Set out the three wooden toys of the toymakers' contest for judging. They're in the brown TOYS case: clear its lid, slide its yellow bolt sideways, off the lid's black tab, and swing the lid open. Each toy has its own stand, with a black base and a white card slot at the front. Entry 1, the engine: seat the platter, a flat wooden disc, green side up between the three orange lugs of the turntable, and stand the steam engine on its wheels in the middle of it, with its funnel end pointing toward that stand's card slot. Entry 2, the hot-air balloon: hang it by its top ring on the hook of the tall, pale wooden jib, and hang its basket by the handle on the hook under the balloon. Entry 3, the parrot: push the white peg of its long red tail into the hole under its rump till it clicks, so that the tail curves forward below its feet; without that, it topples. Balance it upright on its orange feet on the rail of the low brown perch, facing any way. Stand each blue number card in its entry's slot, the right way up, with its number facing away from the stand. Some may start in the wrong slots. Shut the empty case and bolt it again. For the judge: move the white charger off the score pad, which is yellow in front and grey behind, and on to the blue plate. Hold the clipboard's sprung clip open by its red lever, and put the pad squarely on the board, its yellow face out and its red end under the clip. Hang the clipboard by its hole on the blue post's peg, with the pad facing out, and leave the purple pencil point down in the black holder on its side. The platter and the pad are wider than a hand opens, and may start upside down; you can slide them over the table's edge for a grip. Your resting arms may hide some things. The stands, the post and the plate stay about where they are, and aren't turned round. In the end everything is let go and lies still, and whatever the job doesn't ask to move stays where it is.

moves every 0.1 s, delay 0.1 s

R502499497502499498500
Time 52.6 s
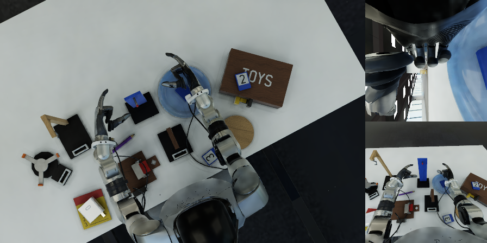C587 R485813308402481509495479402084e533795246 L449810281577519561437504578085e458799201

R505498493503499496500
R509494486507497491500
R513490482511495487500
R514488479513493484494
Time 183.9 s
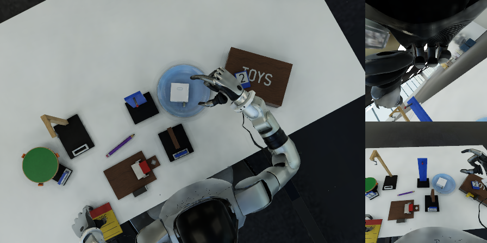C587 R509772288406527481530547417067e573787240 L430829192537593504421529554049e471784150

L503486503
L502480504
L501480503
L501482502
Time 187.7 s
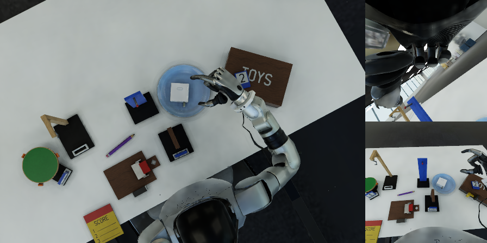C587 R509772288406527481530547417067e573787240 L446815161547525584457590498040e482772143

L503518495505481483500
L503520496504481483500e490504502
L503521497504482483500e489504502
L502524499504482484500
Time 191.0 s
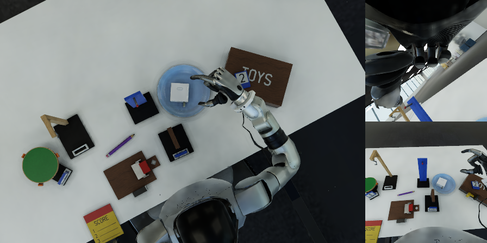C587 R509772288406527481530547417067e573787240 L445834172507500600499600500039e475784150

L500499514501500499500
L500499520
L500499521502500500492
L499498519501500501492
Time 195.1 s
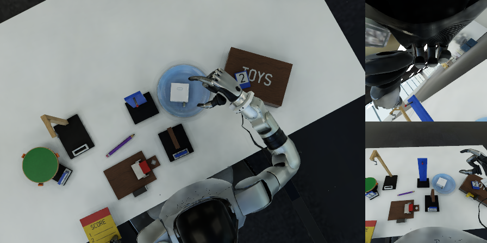C587 R508772286407530480533548419070e573787240 L445821179511501599500600499006e478780147

R473513474512491485505 L505491494496520502497
R471515472512491484500 L505492496495522502497
R480512481508494489500 L503495498496515502497
R481514481508495489500 L502496500497515502497
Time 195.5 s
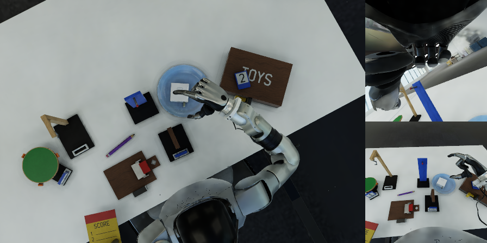C587 R499776278415546476548552429073e572786242 L447817177533506594497600494006e473774145

R478516479509494487500 L502495501496516502497
R482513482508494489500 L501496501496514502497
R481516481508494489505 L501497502496515501497
R478519479509493488505 L500497504496517502497
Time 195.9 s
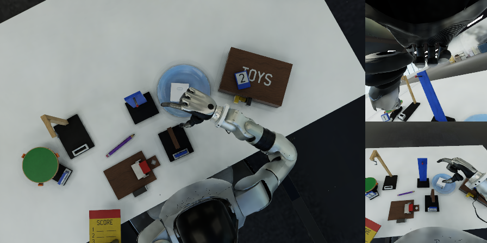C587 R493780272423559476559552438074e570786245 L447815177548511587494599491006e469770144

R481516481507494490500 L499497503497514502497
R481518480508495490500 L499498505497514502497
R479521478509494488500 L498498506496516502497
R481517481508494490500 L498498506496515502497
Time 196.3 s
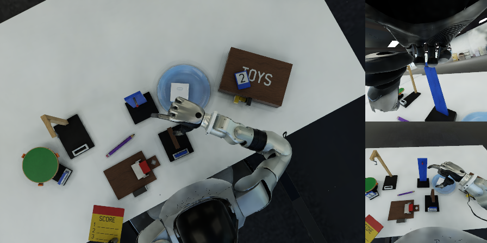C587 R486785266433571477570550448076e565787248 L447814179563515577490599489006e464768145

R481520481508494489505 L498499508496515502497
R479523479508494488505 L496499511496516502497
R481519481508495490500 L496499510497514502497
R482522482508495489500 L496500511496513502497
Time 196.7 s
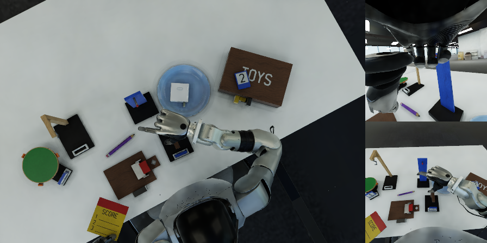C587 R478791258444580480579545459079e558788251 L446813182576520562486598487006e457766148

R480525481509494488500 L495500513496515502497
R480522482508494489500 L494500513496515502497
R481525482509495489500 L494501513496514502497
R481527481510495488500 L493502515496514502497
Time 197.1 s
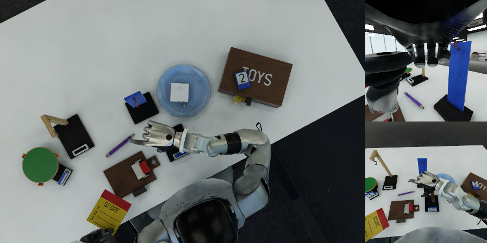C587 R472798252456588485587538469079e550790252 L444812186585523547482597486006e451764153

R481525481509494489500 L493502515496513502497
R482527481508495490500 L492503516495514502497
R481529480508495491500 L491503519495515502497
R483524483507496493500 L491503516496513502497
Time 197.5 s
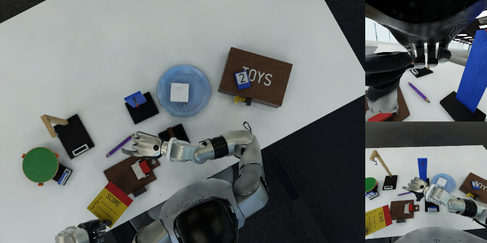C587 R465807246468594491593529478079e541791252 L442812193592527529477596486006e444763160

R486523485505497495500 L491505518495514501497
R487523485503499496500 L488505523494517502497e481498538
R489515487 L489504517494513503497e485497531
R492510491 L493511508492510502497
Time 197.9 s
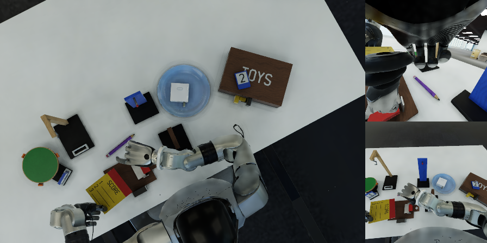C587 R461815240475597494595524482079e535793249 L439812203595529510472595490006e437763171

R495506493 L495513509493509501497
R495505491 L492510515496510503497
R496503494 L496512506495507503497
R497500495 L499512502497504503497
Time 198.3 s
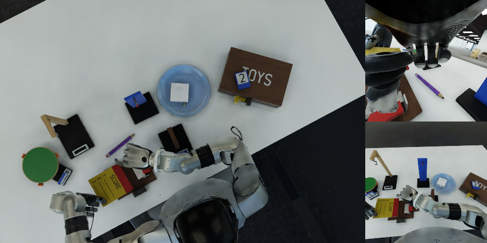C587 R459818239476597495596523482079e533794247 L438816207596529497471595487006e434766179

R497498496 L501510504499503503497
R497498495 L499508506501502503497e498499507
R497498495 L498506506501501503497e498497507
R498498495 L500505504
